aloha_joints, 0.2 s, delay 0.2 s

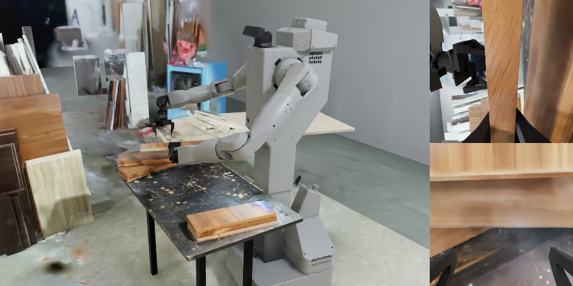R joints -3 -63 10 86 -6 -6 77, 505 -474 160, 9 52 -85, 98 -19 0, 89. L joints 51 15 -89 -70 -50 -35 -19, 496 -270 150, -15 -98 -13, 3 13 -99, 17. Camera 965 1701 912, -32 -88 -34, -94 34 0
[0.895, 0.270, -1.557, -1.216, -0.865, -0.608, -0.325, 0.19, -0.059, -1.092, 0.177, 1.498, -0.100, -0.104, 1.351, 0.99]

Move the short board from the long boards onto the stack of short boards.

[0.880, 0.451, -1.554, -1.389, -0.841, -0.557, -0.274, 0.00, -0.059, -1.092, 0.177, 1.498, -0.100, -0.105, 1.351, 0.99]
